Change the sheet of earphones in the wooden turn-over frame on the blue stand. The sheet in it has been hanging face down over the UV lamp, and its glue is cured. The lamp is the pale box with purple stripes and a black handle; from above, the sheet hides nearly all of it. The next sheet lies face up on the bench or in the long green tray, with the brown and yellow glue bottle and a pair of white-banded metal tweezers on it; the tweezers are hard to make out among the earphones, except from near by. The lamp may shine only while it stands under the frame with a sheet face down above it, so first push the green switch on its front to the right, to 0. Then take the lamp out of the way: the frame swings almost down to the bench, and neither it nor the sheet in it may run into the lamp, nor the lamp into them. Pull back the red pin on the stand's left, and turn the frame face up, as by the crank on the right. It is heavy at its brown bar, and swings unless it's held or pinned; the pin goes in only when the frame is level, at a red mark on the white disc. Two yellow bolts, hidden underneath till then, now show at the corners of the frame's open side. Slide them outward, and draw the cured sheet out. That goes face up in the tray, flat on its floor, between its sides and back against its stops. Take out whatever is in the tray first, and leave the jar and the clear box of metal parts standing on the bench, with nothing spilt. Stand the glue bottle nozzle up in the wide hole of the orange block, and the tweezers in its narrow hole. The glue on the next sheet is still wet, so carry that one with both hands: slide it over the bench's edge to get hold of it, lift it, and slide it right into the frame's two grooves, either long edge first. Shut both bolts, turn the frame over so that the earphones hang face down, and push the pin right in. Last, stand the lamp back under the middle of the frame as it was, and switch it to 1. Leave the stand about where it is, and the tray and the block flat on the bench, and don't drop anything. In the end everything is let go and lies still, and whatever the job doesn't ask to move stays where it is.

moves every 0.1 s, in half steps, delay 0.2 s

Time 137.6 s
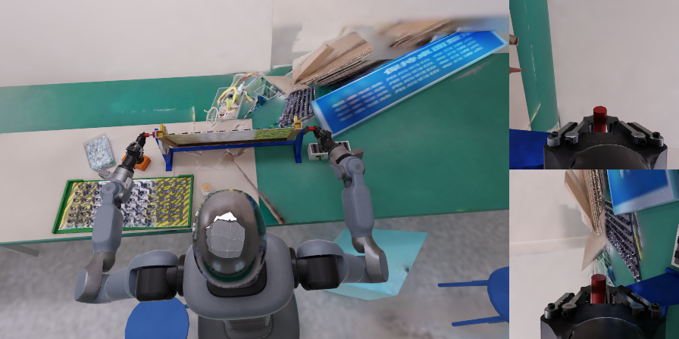C562 R568756443468533589501594465022e598756290 L377756436524499597500400499019e371749274

R498518558
R498528556
R497542546
R498550540
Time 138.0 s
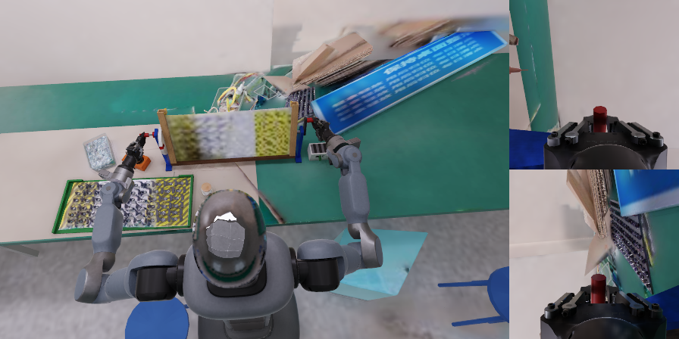C562 R567757455468533589502594465022e595756301 L377756436524499597500400499019e371749274

R499552526
R500552514
R500540504
R500534500e486512496
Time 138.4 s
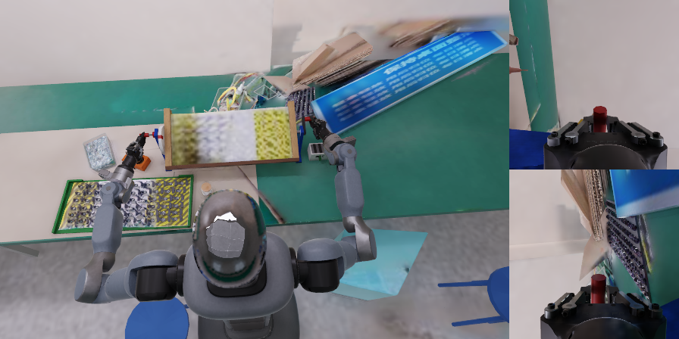C562 R567765462468533589502594466022e592757307 L377756436524499597500400499019e371749274

R500522498e488510497
R500516498
R500512498
R500512498
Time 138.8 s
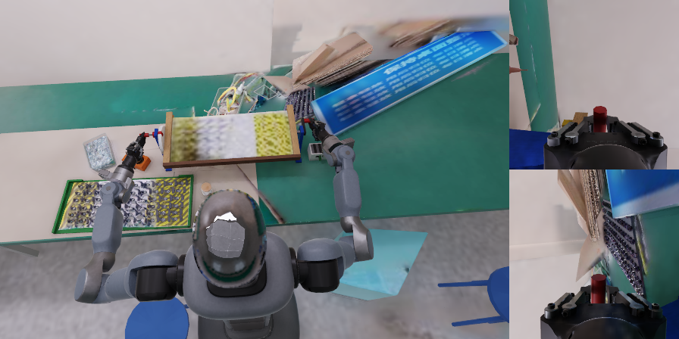C562 R566769463468533589501594466022e590758307 L377756436524499597500400499019e371749274

R500512498
R500512498
R500510498
R500508498
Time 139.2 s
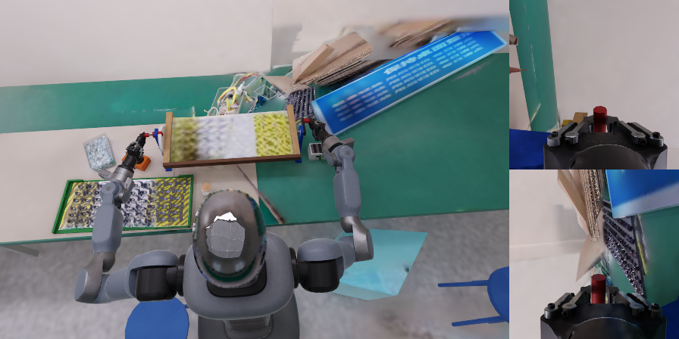C562 R566769463468533589501594466022e590758307 L377756436524499597500400499019e371749274

R500508498
R500508498
R500506498
R500506498
R500506498
R500506498
R500506498
R500506498
R500506498
R500506498
R500506498
R500508498
R500506498
R500506498
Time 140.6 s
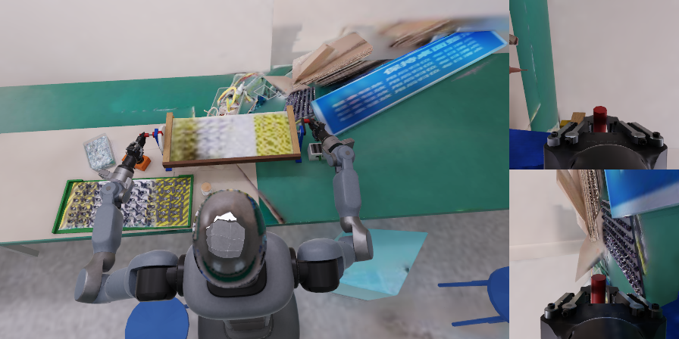C562 R566769463468533589501594466022e590758307 L377756436524499597500400499019e371749274

R500504498
R500504498
R500504498
R500504498
R500504498
R500504498
R500504498
R500504498
R500504498
R500504498
R500504498
R500504498 L510502501
R500504498 L520500502
R500504498 L528500501
